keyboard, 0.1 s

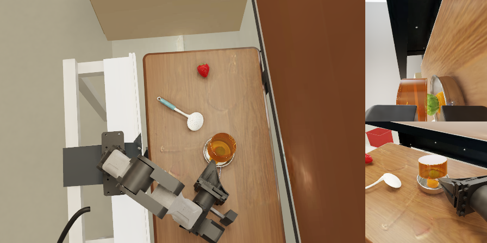R 85 1243 166, 56 20 80, -13 98 -16, 0. Camera 1298, 0 97 23, 100 0 0

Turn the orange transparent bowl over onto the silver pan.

> a1 f1 s1 x1
